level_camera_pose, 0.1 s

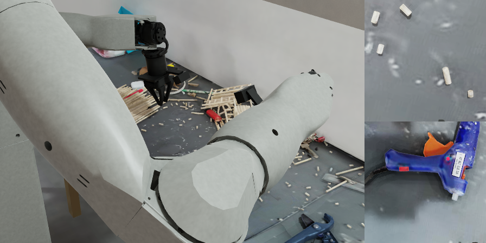R 148 544 838, -40 82 41, 71 0 71, 46. L -60 630 1234, 13 99 -4, -62 5 -79, 24. Camera 703, 0 49 87, 100 0 0
R537636460460582541571500571046 L485657559513599496438505421024

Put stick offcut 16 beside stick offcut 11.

R536637459460582541571499571046 L482661556515599493457500410024
